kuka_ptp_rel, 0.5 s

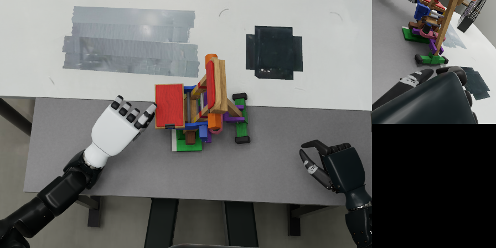R joints 4 -47 14 -28 -19 8 -3, 357 -223 124, 48 80 -35, 83 -30 47, 3, tips -13 83 194, -6 108 192, -15 81 136, -37 91 130, -58 103 126. L joints -25 40 -50 4 64 12 55, 434 107 144, 53 -82 -22, 11 -19 98, 34, tips 17 55 191, 26 141 188, 33 95 136, 54 101 128, 77 112 122. Camera 129 26 1140, 26 1 -96, 3 -100 0

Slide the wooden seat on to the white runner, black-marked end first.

R: GRIP(2.5)
L: PTP_REL {A1 0.71, A2 -3.17, A3 3.40, A4 1.69, A5 2.47, A6 -2.29, A7 -1.46}
L: GRIP(30.7)
